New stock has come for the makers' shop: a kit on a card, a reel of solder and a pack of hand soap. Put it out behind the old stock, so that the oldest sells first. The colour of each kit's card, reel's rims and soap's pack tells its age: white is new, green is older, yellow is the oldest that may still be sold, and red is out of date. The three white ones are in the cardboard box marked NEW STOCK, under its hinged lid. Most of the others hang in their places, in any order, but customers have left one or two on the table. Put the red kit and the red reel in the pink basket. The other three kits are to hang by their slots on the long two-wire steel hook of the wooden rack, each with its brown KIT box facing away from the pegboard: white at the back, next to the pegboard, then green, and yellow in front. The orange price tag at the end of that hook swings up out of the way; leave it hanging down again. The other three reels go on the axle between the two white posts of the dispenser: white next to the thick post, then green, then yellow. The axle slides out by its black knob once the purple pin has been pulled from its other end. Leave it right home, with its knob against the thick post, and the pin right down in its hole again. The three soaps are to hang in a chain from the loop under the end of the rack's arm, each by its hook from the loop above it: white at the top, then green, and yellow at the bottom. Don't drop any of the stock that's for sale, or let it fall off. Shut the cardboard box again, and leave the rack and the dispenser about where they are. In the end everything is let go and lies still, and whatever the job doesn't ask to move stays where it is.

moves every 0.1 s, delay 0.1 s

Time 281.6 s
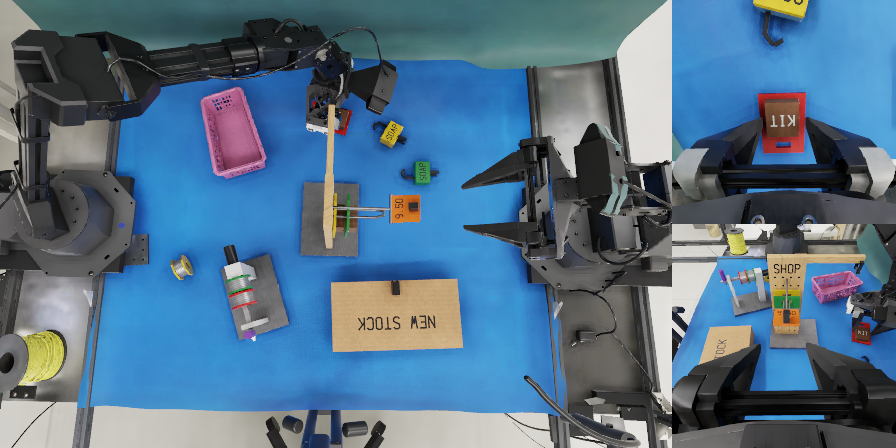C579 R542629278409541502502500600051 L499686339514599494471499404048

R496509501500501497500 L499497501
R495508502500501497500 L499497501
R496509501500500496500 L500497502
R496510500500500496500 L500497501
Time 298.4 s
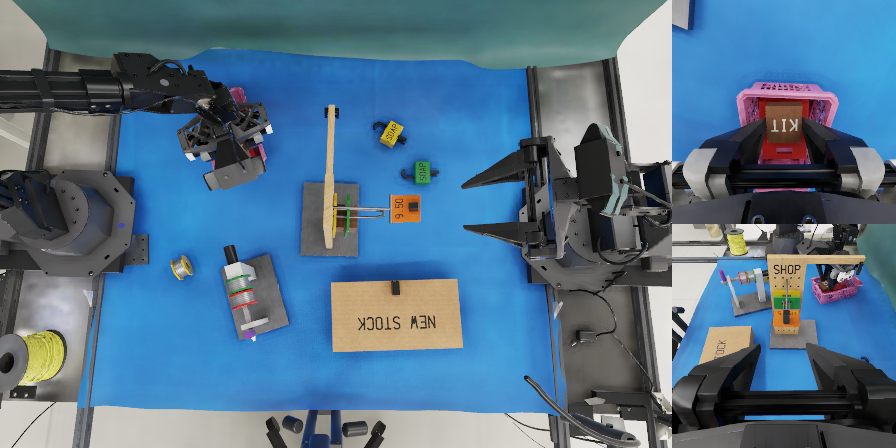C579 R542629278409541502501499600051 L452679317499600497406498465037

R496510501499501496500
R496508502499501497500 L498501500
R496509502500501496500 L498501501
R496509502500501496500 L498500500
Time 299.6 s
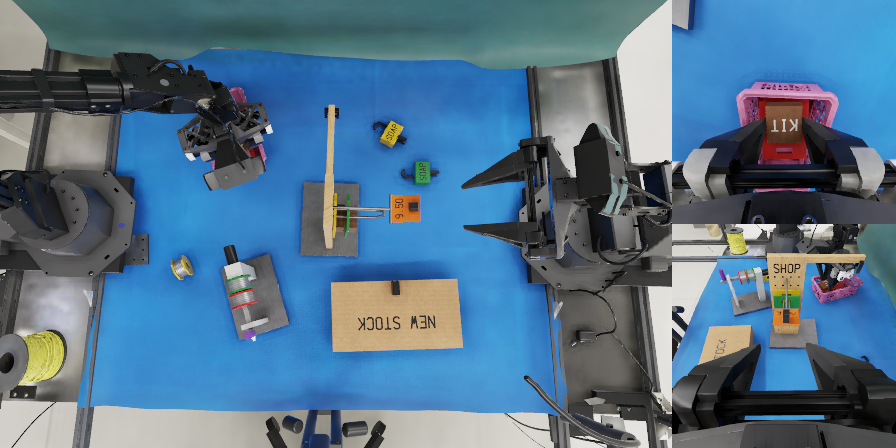C579 R542629278409541502501499600051 L452679317499600497406498465037

R496509501500501496500 L498500501
R496509502500501496500 L498500501500500500514
R496509502500501496500 L498500501500500500506
R496509501500500496500
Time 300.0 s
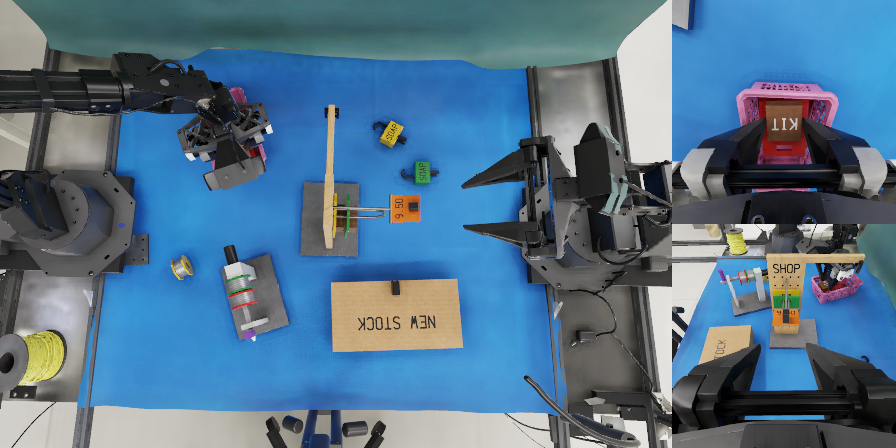C579 R542629278409541502502500600051 L452679317499600497406498465046

R496509501500500497500
R495509501500501497500
R496509502500501496500 L497500500
R496510501500501496500
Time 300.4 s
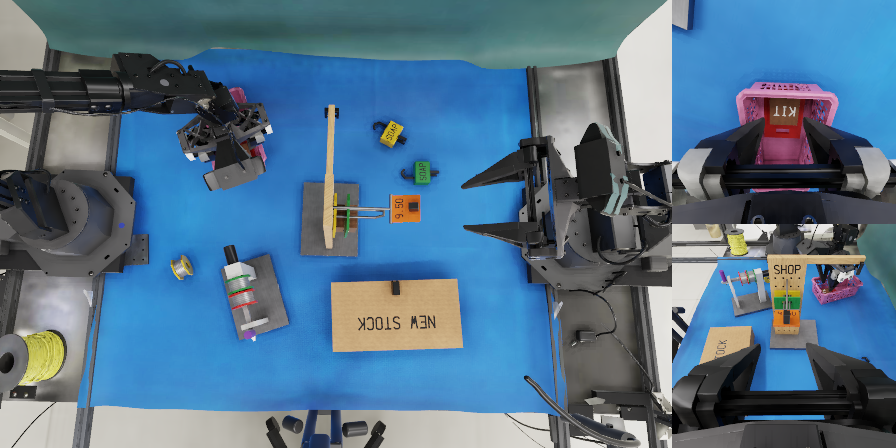C579 R542628278409541502502500600051 L452679317499600497406498465043

R496509500500500496500
R496510500500500496500
R496509500500500496500
R496509501500500496500
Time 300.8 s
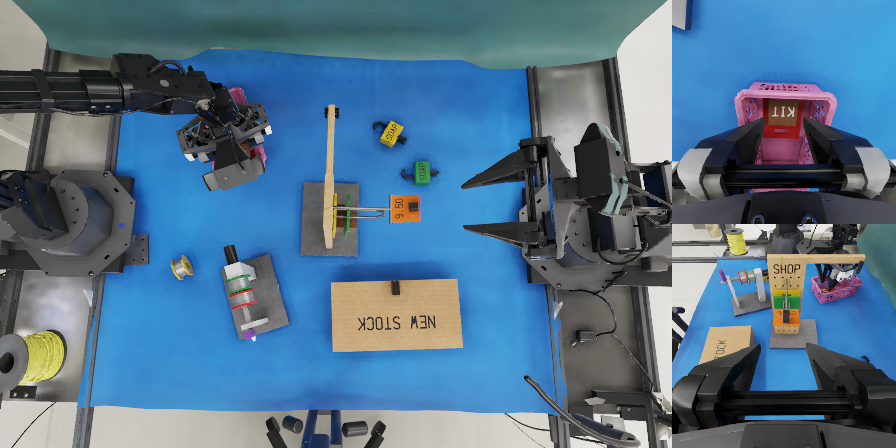C579 R542629278409541502502500600051 L451679317498600497406497465043

R496509501500500497500
R496509501499501497500
R496508502499501497500
R496509502500501496500
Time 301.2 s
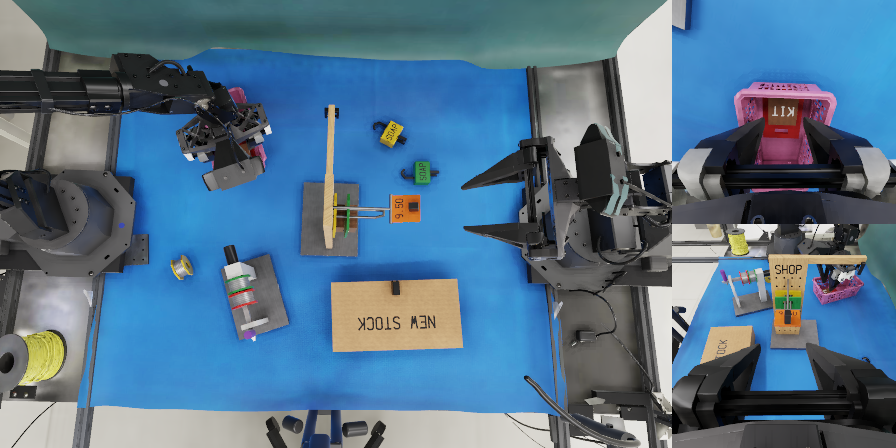C579 R542628278409541501501500600051 L451679317499600497406498465043

R496509502500501496500
R496509502500501496500
R496509502500501496500
R496508501500501497500
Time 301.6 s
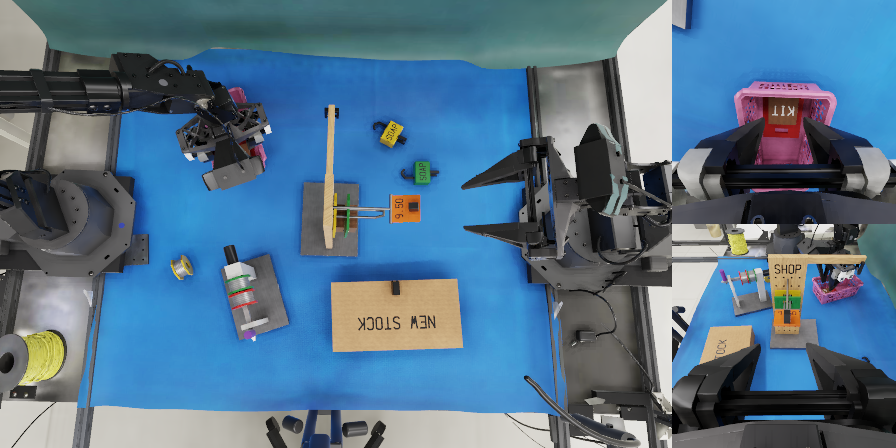C579 R542629278409541502501499600051 L451679317499600497406498465043

R496509501499501497500
R496508501500500497500
R496509501500500496500
R496509501500500496500
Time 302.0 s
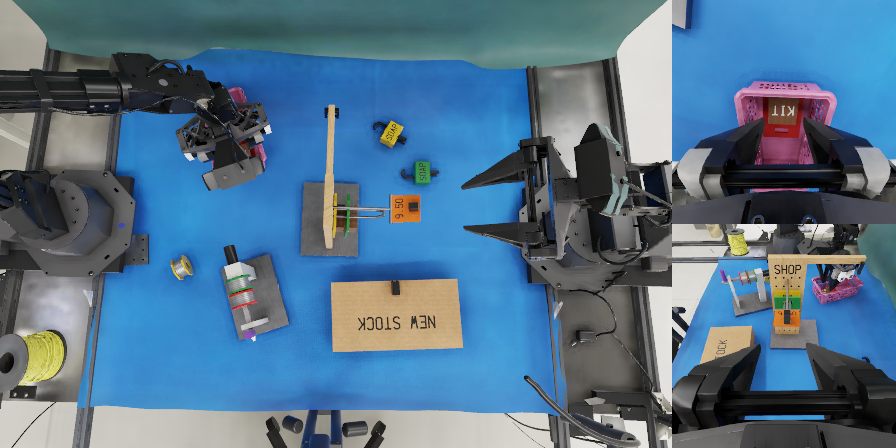C579 R542628278409541501501500600051 L451679317499600497406498465043

R496509502500501496500
R496509502500501496500
R496509502500501496500
R496509502499501497500
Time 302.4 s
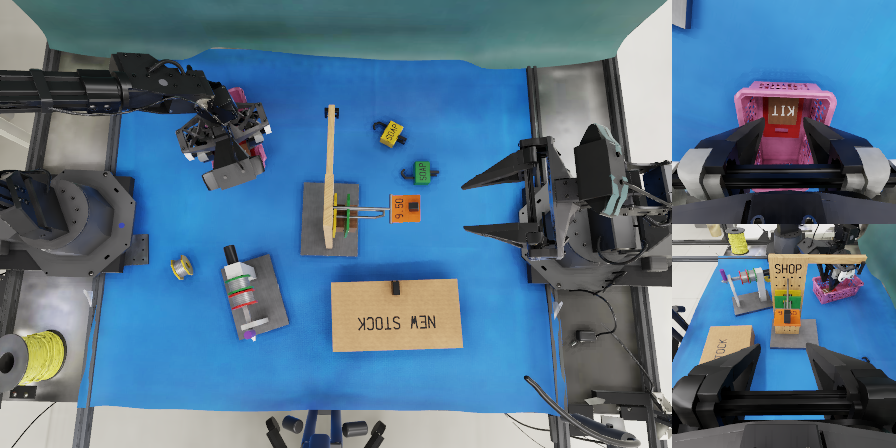C579 R542629278409541501501499600051 L451679317499600497406498465043

R496509502499501496500
R496508502500501497500
R496509502500501497500
R496509502500501496500
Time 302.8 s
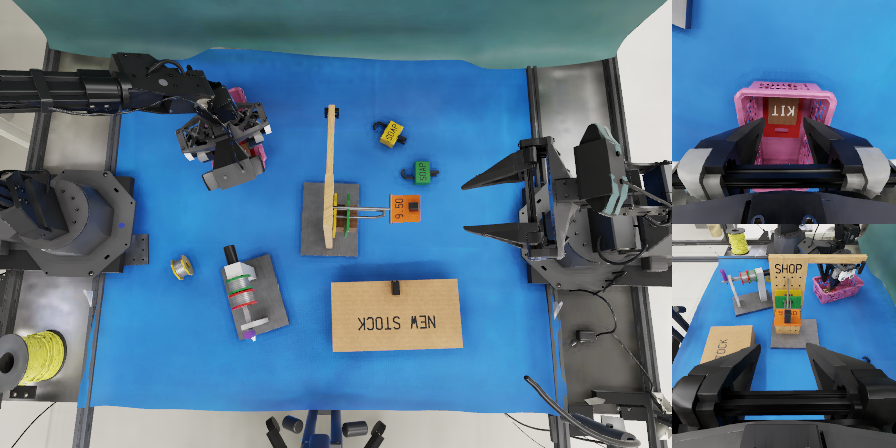C579 R542629278409541501501499600051 L451679317499600497406498465043

R496510502500501496500
R496509501500501496500
R491516502500501498500 L500489500
R486522503501501500500 L501478501
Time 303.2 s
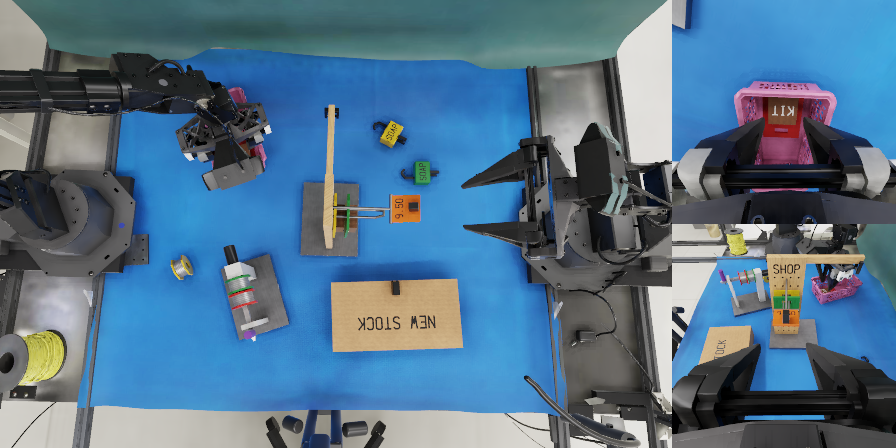C579 R541629278408540502502500600051 L451678317498600497406497465043

R484528504501501501500 L503468497499499498500
R485529505502502501500 L506463493499497496500
R485530502501501502500 L507469480497493493500
R485532499500500503500 L507477468496489491500
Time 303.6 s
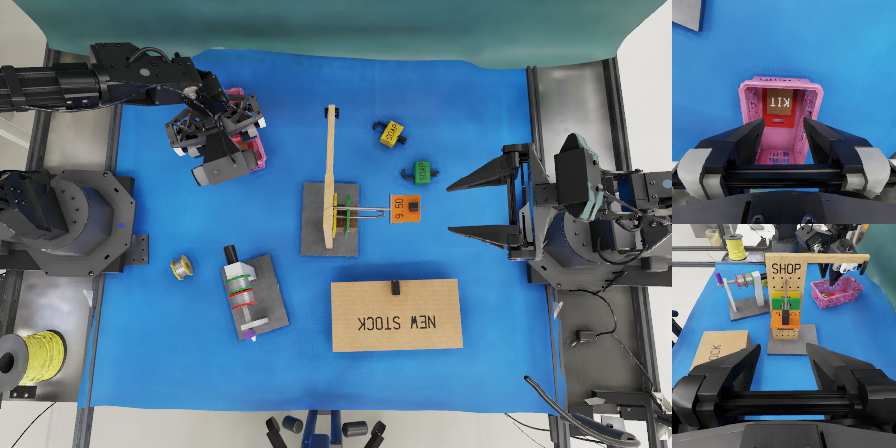C579 R537635279406534503503498600051 L451668314501600495408499462043

R487530496500500502500 L506485465496490491500
R488528492499499503500 L505488462495490491500
R488528490498499503500 L504489461494489490500
R490525491499500502500 L503490465494490491500
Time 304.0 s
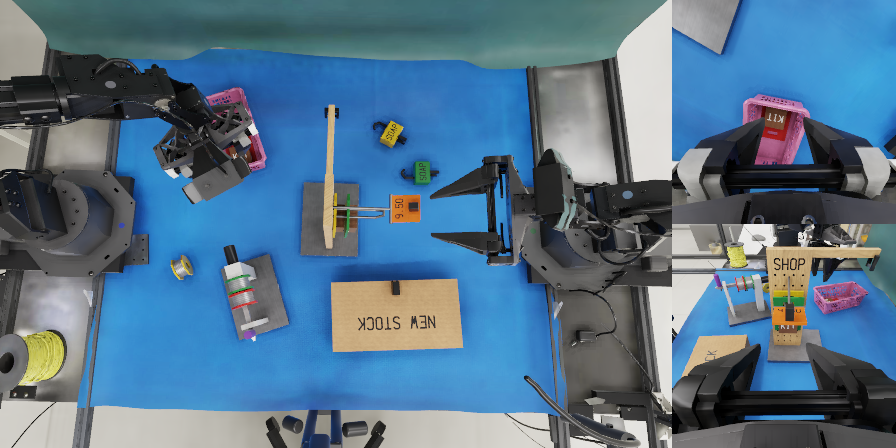C579 R533642277404527502502499600051 L452662302514599491414507449043

R488525492501502501500 L504489464494490491500
R485526494502504501500 L503489462493488490500
R487523496501504500500 L503491466494491492500
R483521503501504502500 L503489466493491491500
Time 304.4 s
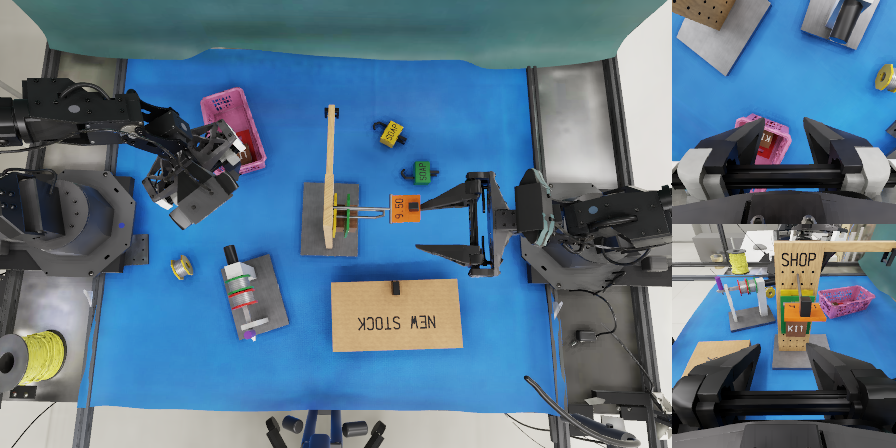C579 R528647274403522504504499600051 L452658290526596487422513438043

R478519509501503504500 L502488464492489490500
R480514509501502504500 L503490471494491491500
R481514509500500506500 L502488469493492490500
R482518509498498508500 L500486467491490489500
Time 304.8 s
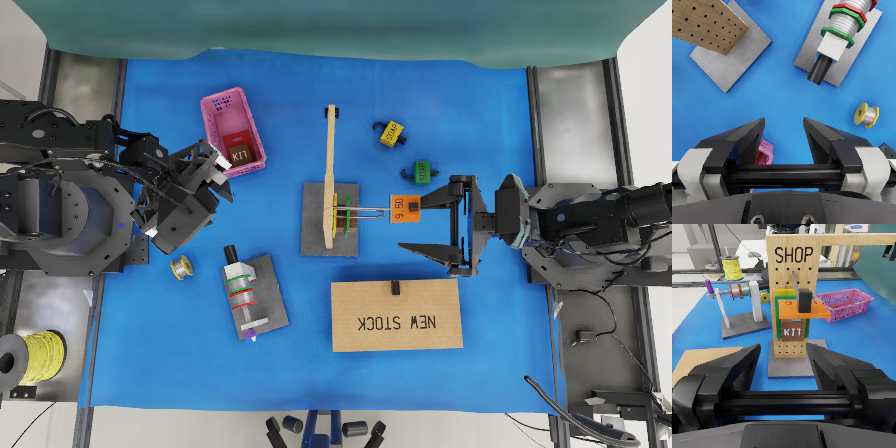C579 R522651276401516506506499600051 L452654280539591483432516428043

R487515507498499506500 L500489474493493492500
R490517506499499506500 L499487473492493491500
R491521503499499507500 L497485471490491489500
R487523507500499509500 L495480467488491486500
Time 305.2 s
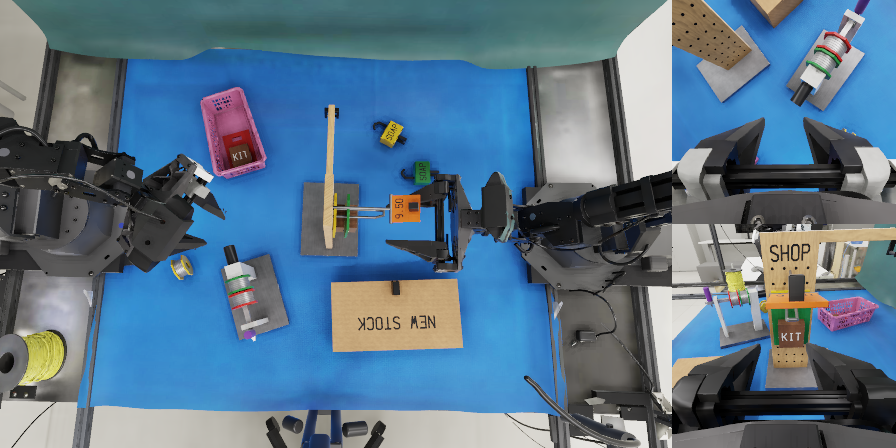C579 R518655277400506504504502600051 L451648271552583480443516419043

R484524509502499510500 L493479468487493485500
R489518508501500506500 L493478474487493485500
R495512505 L493479479487494486500
R499509502 L496487486492496491500
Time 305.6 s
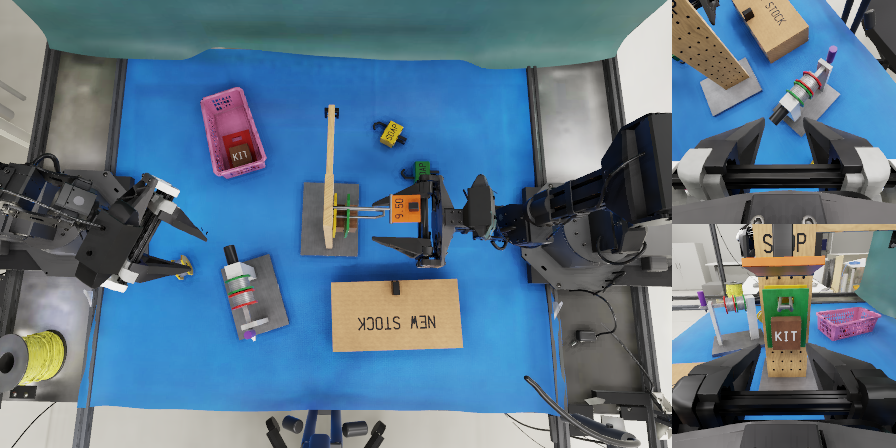C579 R514658279400496503503501600051 L447640262568568473454511412043

R500508502 L497488490492497492500
R501508502 L497488491492497491500
R501508502 L497488492492497491500
R501509502 L499493493495499495500
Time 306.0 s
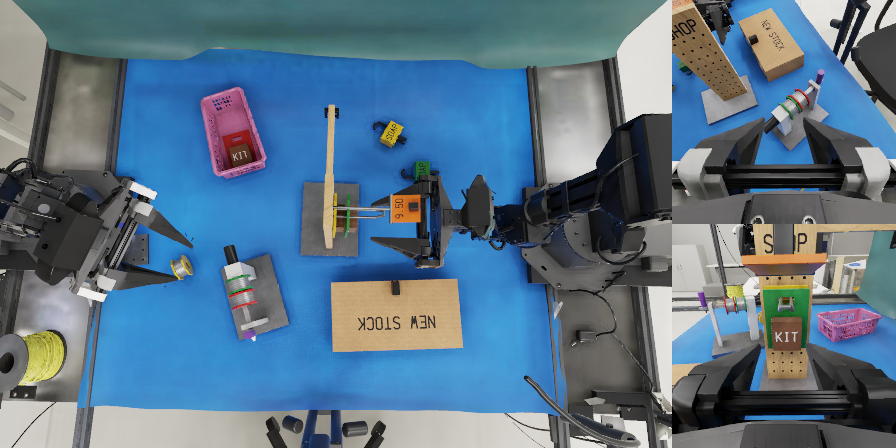C579 R514658279400495503503501600051 L445635259577556470460506409043

R501509502 L500494495496499496500
R501508502 L500494496495499496500
R501508502 L500493495495499495500
R501508502 L499493495495499496500
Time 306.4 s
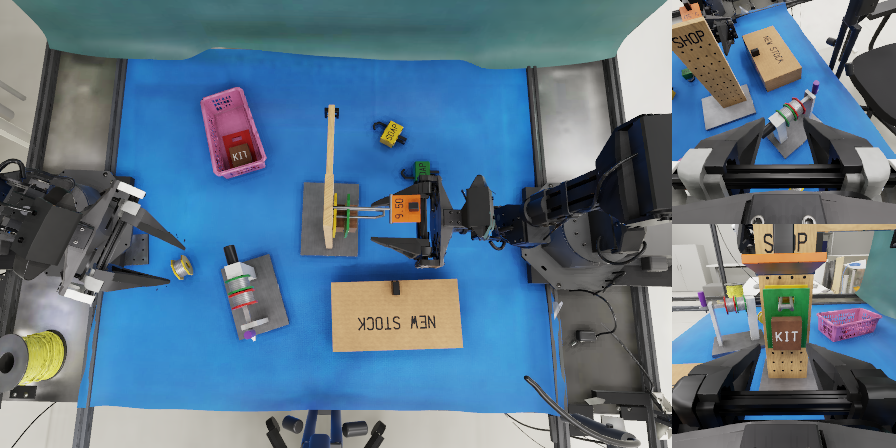C579 R514659279400495503503501600051 L444632259581550468462503408043

R501508502 L499493494495499496500
R501508502 L500494495495500496500
R501508502 L501497495497501498500
R501508502 L502500497
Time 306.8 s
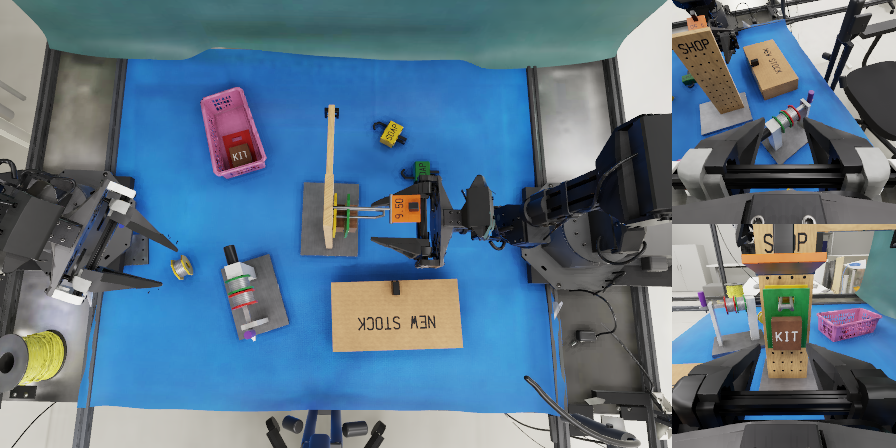C579 R514659279400496503503501600051 L442630258583544466462500407043

R501506502 L503501498
R501505502 L503502499
R501505502 L504502499
R500505502 L504501499
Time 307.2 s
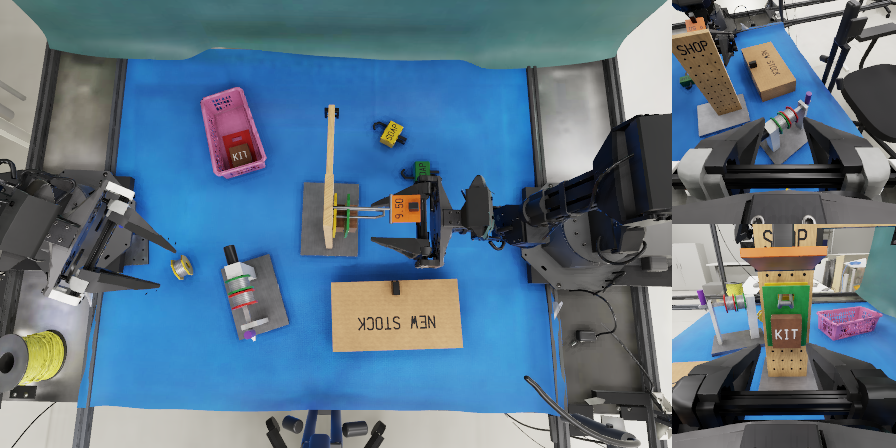C579 R514659279400496503503501600051 L442629258583544465462499408043

R501505502 L504502499
R501505502 L504502499
R501505501 L504502499
R501505501 L504502499
R501505501 L504502499
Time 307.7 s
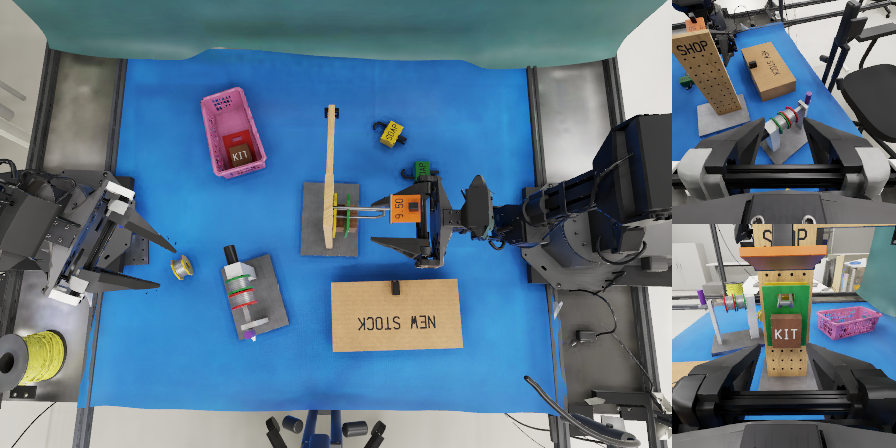C579 R514659279400496503503501600051 L442629258583543465462499408043

R501505501 L504502499
R501505501 L503502499
R501505501 L504502499
R501505501 L504502498
R501503501 L503502498
R501503502 L504502498
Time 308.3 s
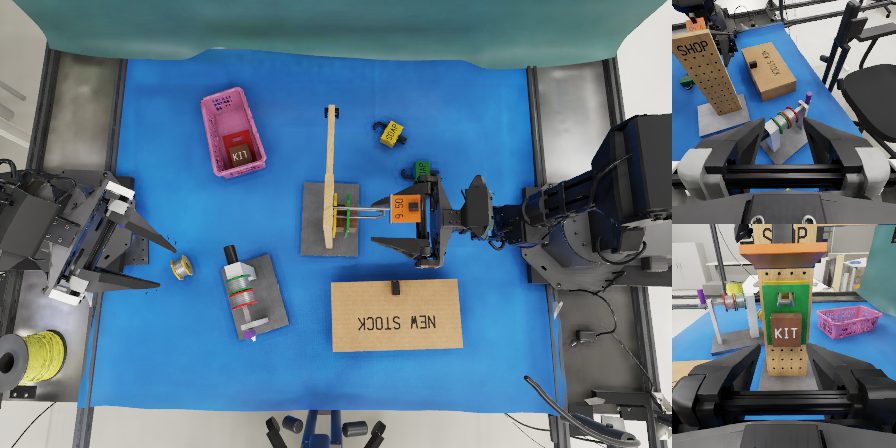C579 R514660279400496503503501600051 L442629258583543466462499407043

R501503501 L503502498
R501504502 L503502498
R501503501 L503502498
R501503501 L503502498
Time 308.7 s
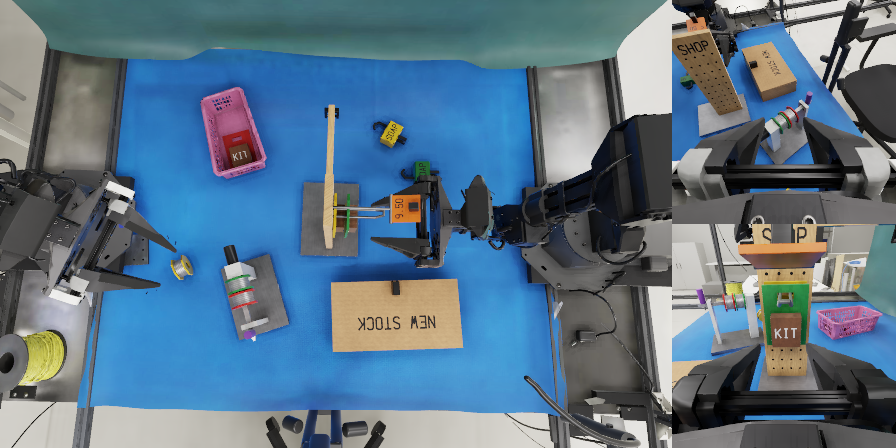C579 R514660279400496503503501600051 L442629258583543466462499407043

R501504501 L504502498
R501503501 L503502498
R501504501 L503502498
R501504501 L504501498
R494504503 L504502498
R487505504 L503502498
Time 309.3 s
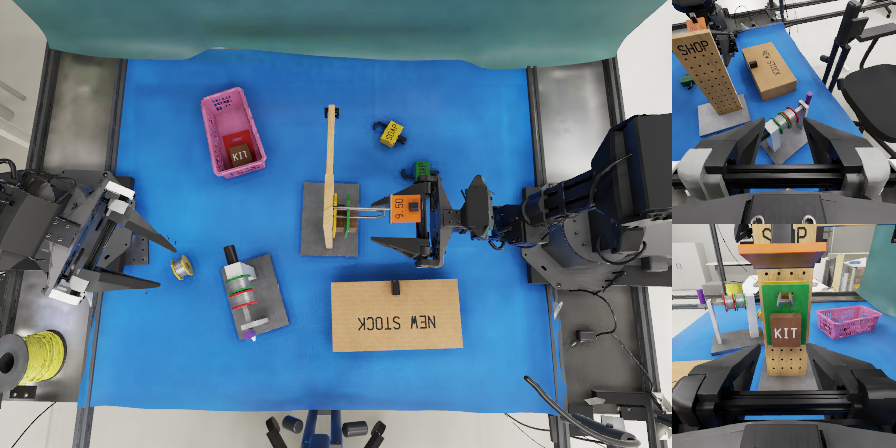C579 R514660279400496503503501600051 L442629258583543466462499407043

R483504504 L503502498
R484503502 L503502498
R487503502 L503502498
R489504501 L503502498
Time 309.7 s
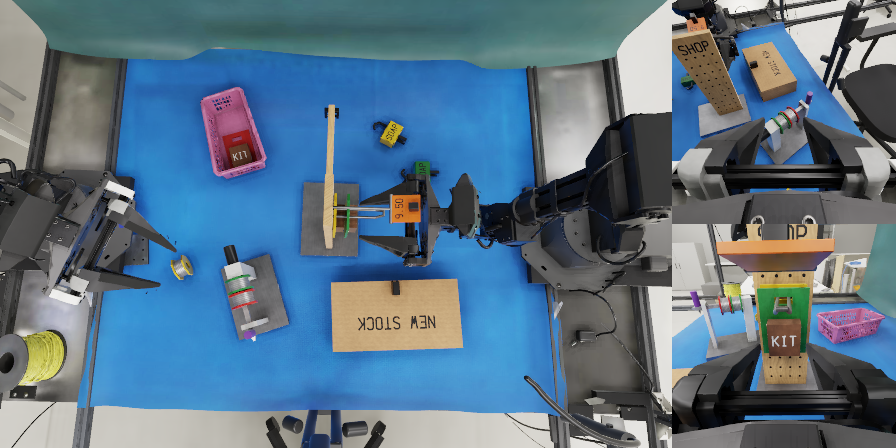C579 R508660280400496503503501600051 L442629258583543466462499407043

R490503502 L503502498
R491503501 L503502498
R492503502 L503502498
R493503502 L503502498
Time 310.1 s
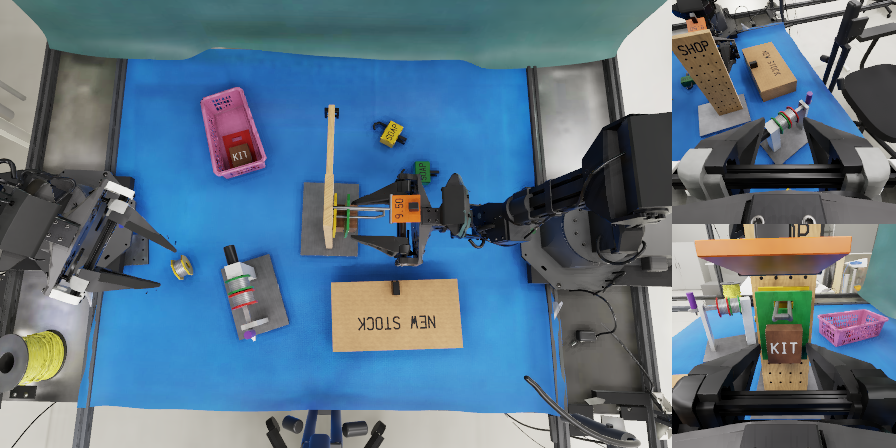C579 R505660280400496503503501600051 L442629258583543466462499407043

R496503502 L504501498
R498504501 L504501498
R499502500 L503502498
R499501500 L504502498
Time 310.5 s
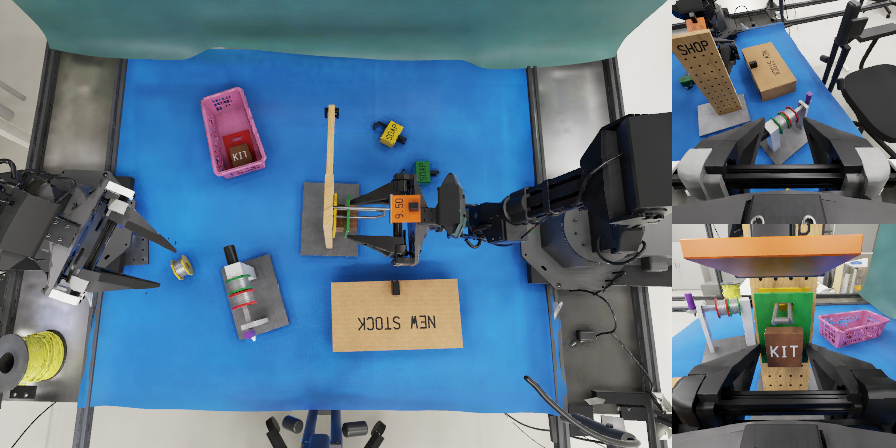C579 R504660280400497503503501600051 L442629258583543466462499407043

L504502498
L503502498
L503502498
L503502498
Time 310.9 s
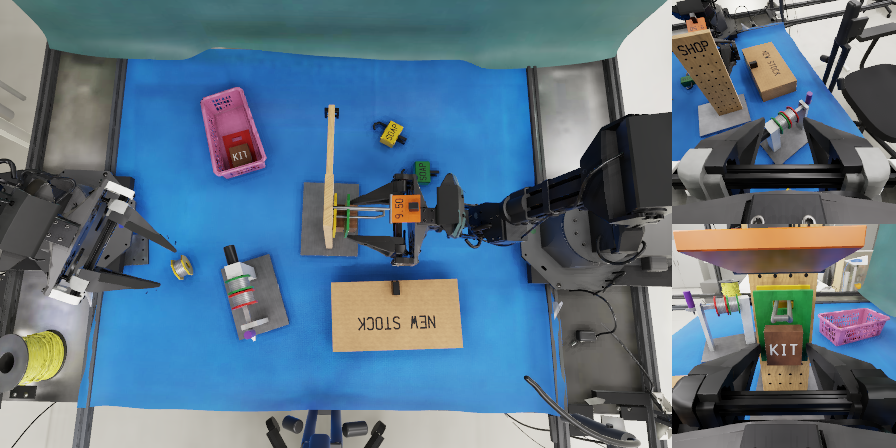C579 R504660280400497503503501600051 L442629258583543466462499407043

L504501498
L503502498
L503502498
L503502498
L503502498
L503502498
L503502498
L503502498
L503502498
L503502498
L503502498
L503502498
L503502498
L503502498
L503502498
L503502498
L503500498
